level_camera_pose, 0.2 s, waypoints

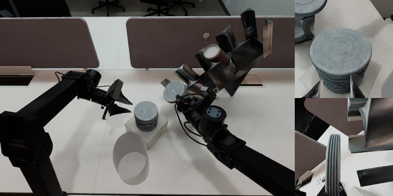R 117 501 379, -38 19 90, 60 79 9, 11. L -82 547 371, 90 41 -14, -15 0 -99, 35. Camera 733, -1 80 61, 100 1 0
R529625345462519590560579509011 L480637343590541486485500401035

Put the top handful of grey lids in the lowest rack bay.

R528624356466517593563577509000 L479637343590541487485500401034
